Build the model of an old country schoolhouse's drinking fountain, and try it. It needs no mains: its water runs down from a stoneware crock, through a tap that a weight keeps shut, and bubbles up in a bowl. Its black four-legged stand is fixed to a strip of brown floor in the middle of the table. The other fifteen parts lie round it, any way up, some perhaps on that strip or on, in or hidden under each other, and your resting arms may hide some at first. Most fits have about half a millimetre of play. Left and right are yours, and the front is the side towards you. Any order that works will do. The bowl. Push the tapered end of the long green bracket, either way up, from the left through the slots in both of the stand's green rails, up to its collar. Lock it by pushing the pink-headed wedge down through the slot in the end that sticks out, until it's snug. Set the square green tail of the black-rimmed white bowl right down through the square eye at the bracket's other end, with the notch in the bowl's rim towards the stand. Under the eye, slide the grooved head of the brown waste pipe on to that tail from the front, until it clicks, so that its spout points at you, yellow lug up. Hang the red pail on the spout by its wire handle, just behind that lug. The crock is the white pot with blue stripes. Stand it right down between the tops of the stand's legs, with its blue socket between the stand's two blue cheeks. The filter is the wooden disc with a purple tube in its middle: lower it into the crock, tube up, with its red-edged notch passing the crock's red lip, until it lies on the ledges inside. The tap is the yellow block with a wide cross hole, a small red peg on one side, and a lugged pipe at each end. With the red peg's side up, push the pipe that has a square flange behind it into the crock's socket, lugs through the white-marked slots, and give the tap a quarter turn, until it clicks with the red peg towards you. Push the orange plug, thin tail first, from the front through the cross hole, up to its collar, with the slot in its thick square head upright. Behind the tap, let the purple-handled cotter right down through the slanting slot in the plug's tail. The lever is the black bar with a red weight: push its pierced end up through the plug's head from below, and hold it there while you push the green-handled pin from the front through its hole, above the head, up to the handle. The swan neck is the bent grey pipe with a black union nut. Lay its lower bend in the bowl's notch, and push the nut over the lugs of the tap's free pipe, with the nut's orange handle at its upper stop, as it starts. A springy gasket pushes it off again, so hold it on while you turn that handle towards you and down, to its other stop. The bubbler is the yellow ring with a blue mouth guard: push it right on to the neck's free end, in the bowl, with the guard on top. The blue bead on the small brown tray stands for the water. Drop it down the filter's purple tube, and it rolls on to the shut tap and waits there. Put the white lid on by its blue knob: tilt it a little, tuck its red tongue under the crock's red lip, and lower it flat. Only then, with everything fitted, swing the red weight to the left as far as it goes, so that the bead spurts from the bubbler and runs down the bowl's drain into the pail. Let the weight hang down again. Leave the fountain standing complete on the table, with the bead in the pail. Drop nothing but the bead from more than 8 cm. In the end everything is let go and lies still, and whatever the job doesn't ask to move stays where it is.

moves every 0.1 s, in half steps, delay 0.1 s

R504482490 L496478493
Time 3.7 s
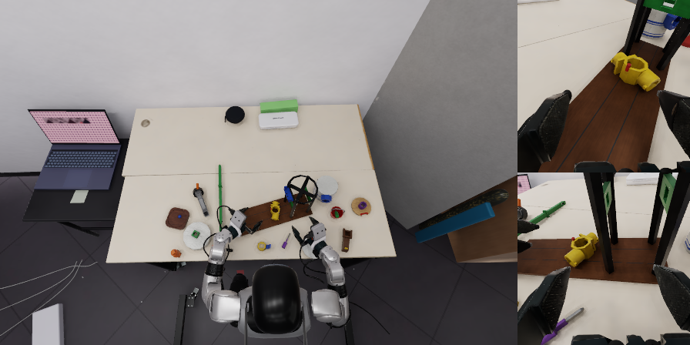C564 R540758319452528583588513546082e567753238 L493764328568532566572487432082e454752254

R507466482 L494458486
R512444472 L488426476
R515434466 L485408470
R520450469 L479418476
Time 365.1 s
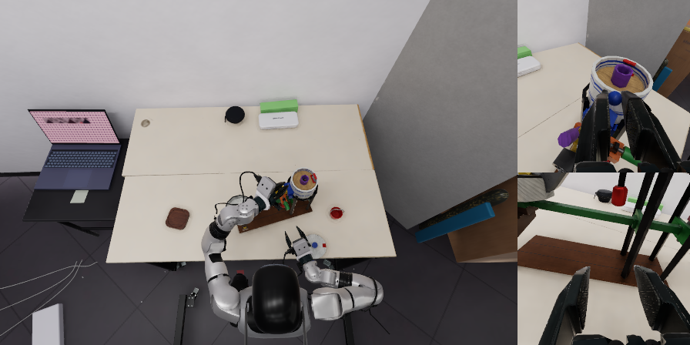C564 R530751308460516590589483542044e589728253 L524705337574524563567483428013e461716289

R533462462520478506500e521420476 L537494517508498509490
R540478464517484503500 L539498515508500509490
R544500468508492500500 L538496513508500509490
R547510474 L539492512508500506490
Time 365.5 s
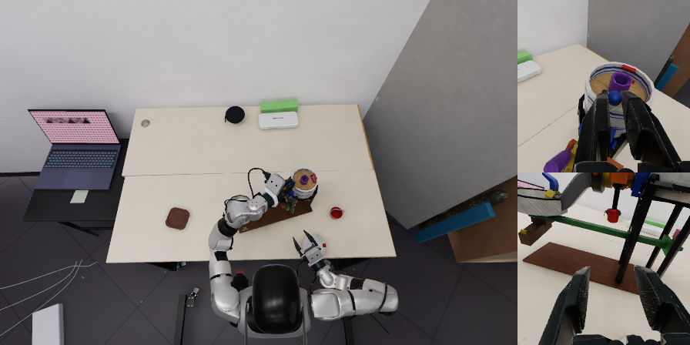C564 R537746302451505587585481549044e593716249 L529705340572526564568489428013e466714291

R547522476500502497500 L541494510508500506490
R545528478 L539494512508500506490
R544532479497506497500 L537494512510500507490
R543534481494506497500 L532496510510502507490
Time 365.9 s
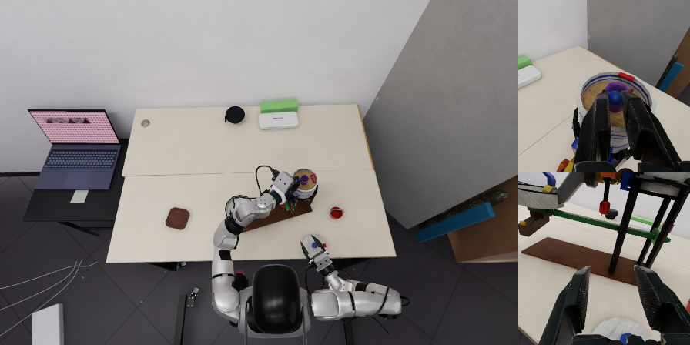C564 R544749299452504587585480548044e593714247 L535705342571526565569493428013e471711292

R538536479492506497500 L531496509511502509490
R537538481490506498500 L531496509511502509490
R533538482490506498500 L524494505508502506490
R530540482489506500500 L514494500506502503490
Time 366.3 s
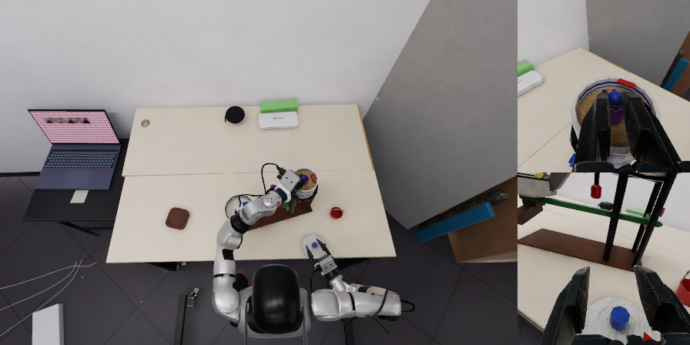C564 R549754296455507589587483546044e593716245 L538705344570527566569498428013e473709292

R527540482489506500500 L510492496
R526540483487506501500 L510490496
R527540485487506501500 L510490496
R527538485489506500500 L510490496
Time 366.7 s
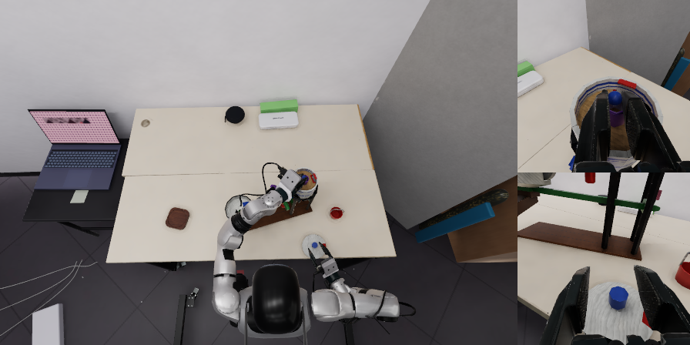C564 R551759295457509590589488544044e593719244 L539705344570527566568499427013e474709292

R523530486490504498500 L507492496
R520526486490504498500 L506496497
R519526487490504498500 L504498499
R516526487490504498500 L503496497
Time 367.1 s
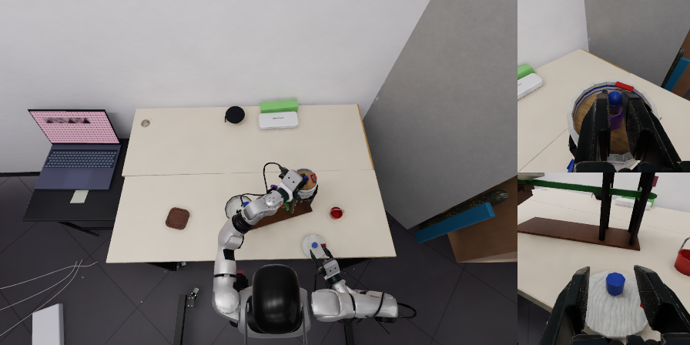C564 R553763293458511590590491543044e592721244 L539705344571526566568500427013e474709292

R516526487490504498500
R516526487490504498500
R517526486490504498500
R516520487492502497500
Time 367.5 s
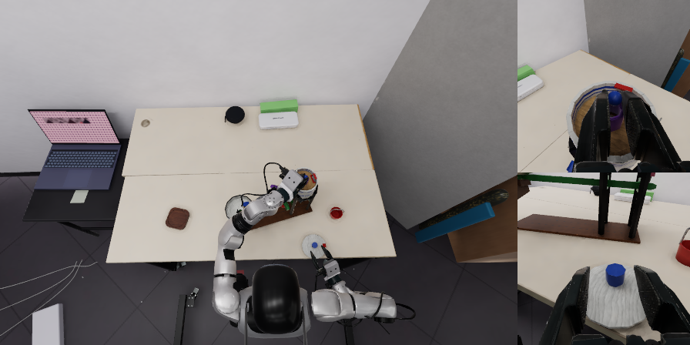C564 R554765293459513590590493542044e592722243 L540704344571526566568500427013e474708292

R514514489492502497500
R511512492494502497500
R511510492496502496500
R511510492496500496500
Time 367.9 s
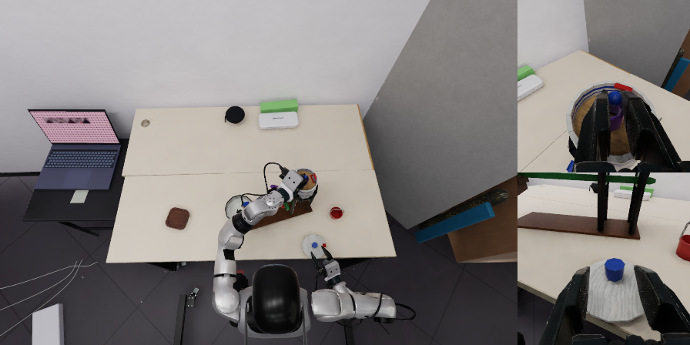C564 R554766293459513590591494542044e592723243 L540704344571526566568500427013e474708292

R511510492496500496500
R509508494
R504506496
R503502497
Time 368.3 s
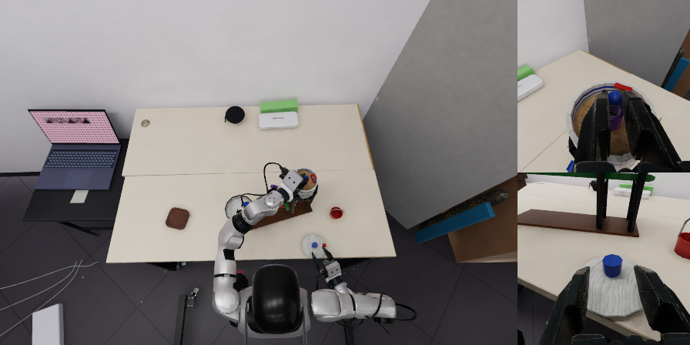C564 R555767292459515590591494542044e592723243 L540704344571526566568500427013e474708292

hold
hold
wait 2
R500502503499494499500 L500506503
R501504504497486500500 L501512504
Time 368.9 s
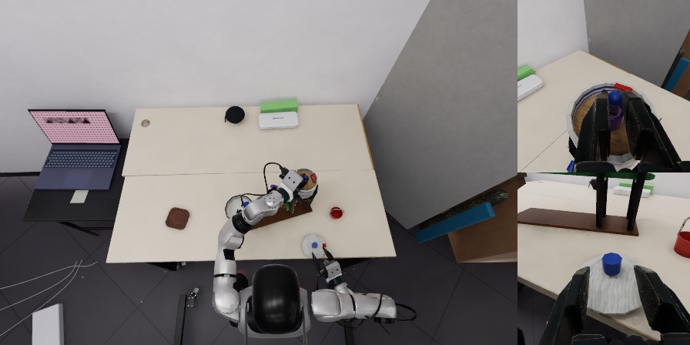C564 R556767292459516590590493543044e592722244 L540704344571526566568500427013e474709292

R504506507497474500500 L503518506
R506508511497468500500 L501522507
R506508511497466500500 L500516506
R506510511497468500500 L499510504
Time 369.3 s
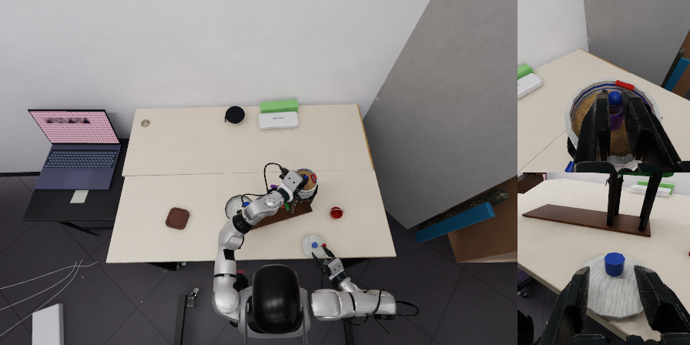C564 R555768293442517580581494559044e592722246 L540707345571526566568500427013e474710292

R503512514497470500500 L500506503
R500512517497472500500 L500506503
R497510520499482499500 L499506501
R494506520500492500500 L499506501
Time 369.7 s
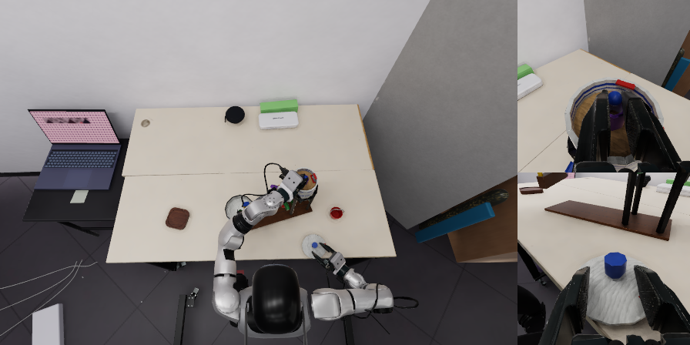C564 R555769295429518569569496572044e591724250 L540707345571526566568500427013e474710292

R491506517
R490504515
R489502517
R487502518
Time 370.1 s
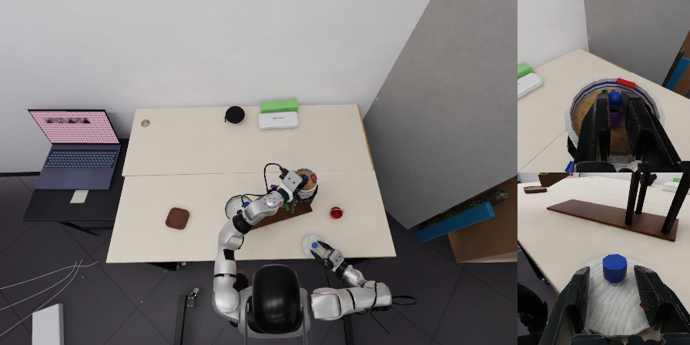C564 R553771297429518568569496573044e591725252 L540707345571526566568500427013e474710292

R483502517
R487502513
R493502507
R496502504
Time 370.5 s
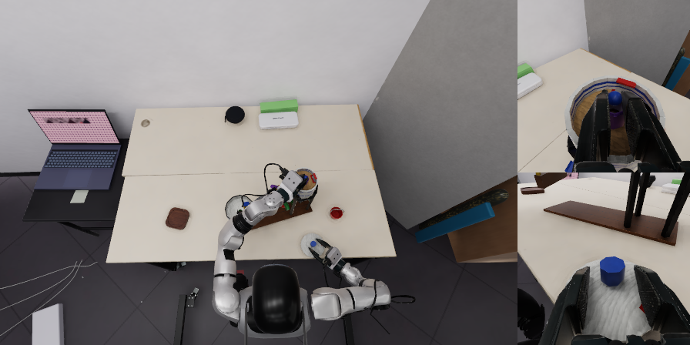C564 R552770299429517568569496573044e591725252 L540707345571526566568500427013e474710292

R496502504
R496502504
R496502504
R497502503
hold
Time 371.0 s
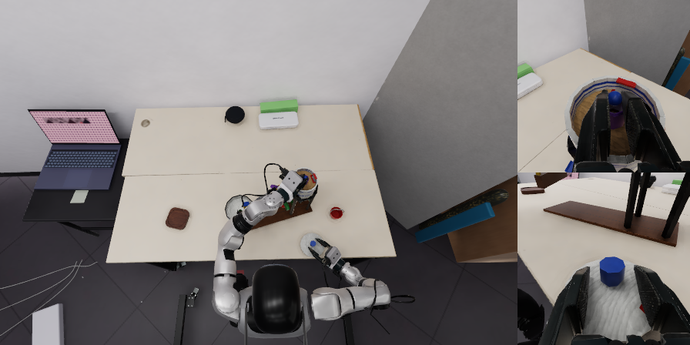C564 R551770300429517568568496573044e591725253 L540707345571526566568500427013e474710292

hold
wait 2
R499500501499496499500 L500500500500498500514
R494500503499494499500 L500500500500498500505
R494498503499492499500 L500500500500500500505
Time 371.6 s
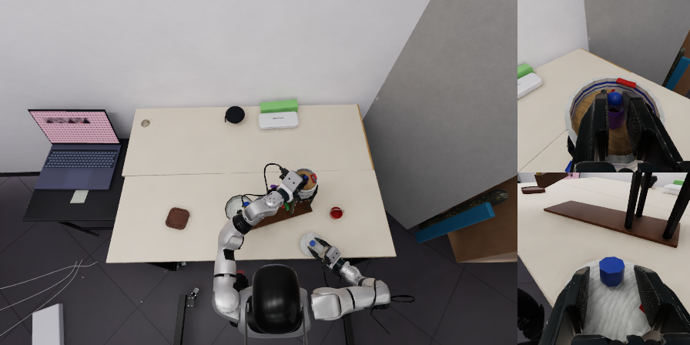C564 R551770300427518566567495574044e591725253 L540707345570526567569501427021e474710292

R496496504499492499500
R496496504500494500500 L501500499500502500507
R497494506500494500500 L500500500500500500507
R499494504 L500500500500500500508
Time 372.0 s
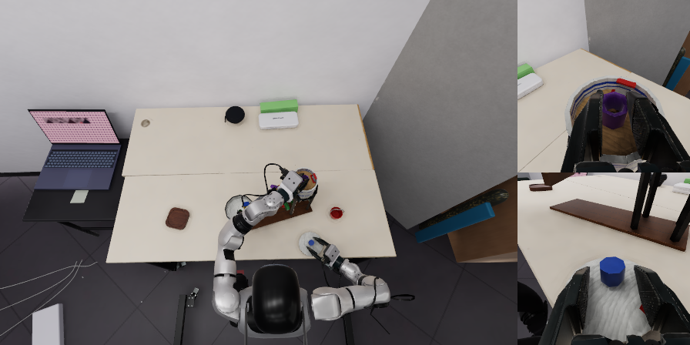C564 R549770300424519563563496577044e591725254 L540707345571526566568500427025e474710292

R500494503 L499500501500500500505
R503494503
R503494503
R503494503
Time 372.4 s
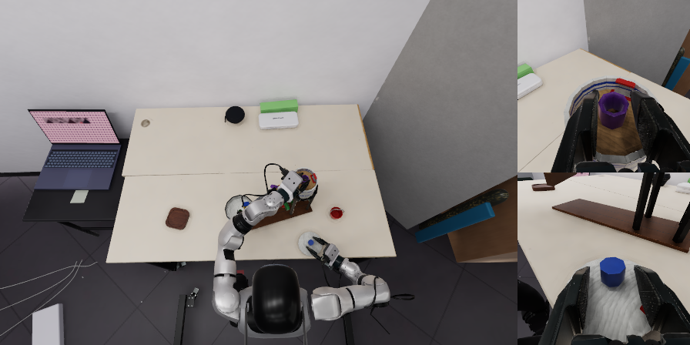C564 R549770300424519562562496578044e591725254 L540707345571526566568500427030e474710292

R503494503
R503494503
R503494503
R500496503
